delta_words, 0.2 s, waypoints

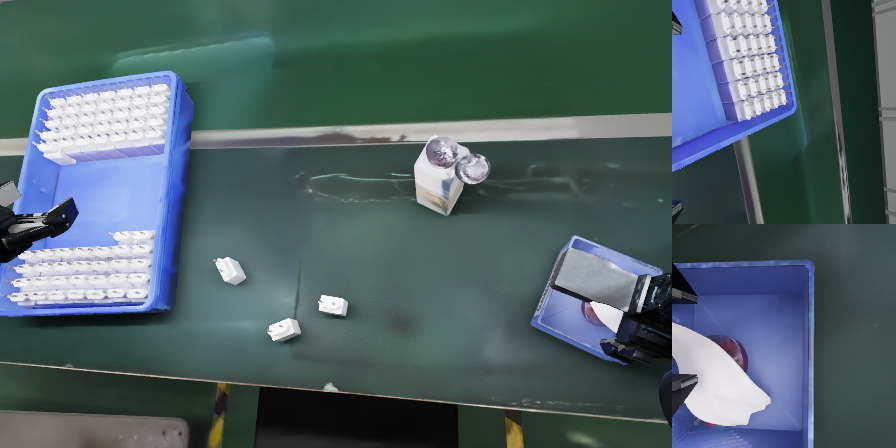R 266 660 33, 0 100 0, 46 0 89, 53. L -519 493 223, 25 60 76, 95 -2 -30, 107. Camera 715, -19 94 29, 98 19 0

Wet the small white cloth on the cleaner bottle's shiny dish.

R down 12 away 2 tipaway 0 close 1
